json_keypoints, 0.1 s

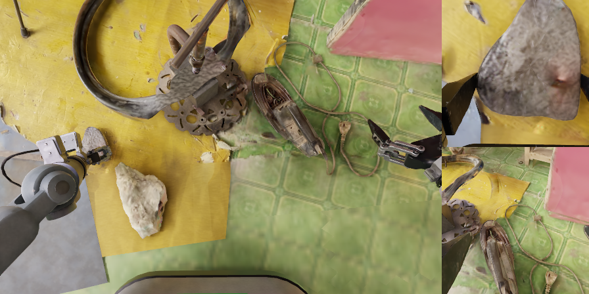R 415 -336 374, 77 21 -60, 26 -97 0, 101. L 373 347 28, 32 10 -94, 30 -95 0, 91. Camera 298 3 909, 10 -3 -99, 0 -100 3
{"right": {"points": [322.4, -361.1, 446.3, 399.5, -277.3, 374.8, 430.8, -394.6, 374.2]}, "left": {"points": [334.6, 335.1, 141.1, 389.9, 294.3, 28.0, 356.6, 400.4, 28.2]}}

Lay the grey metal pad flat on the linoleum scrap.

{"left": {"points": [336.3, 335.6, 134.8, 385.9, 314.4, 21.9, 364.5, 381.8, 22.1]}}
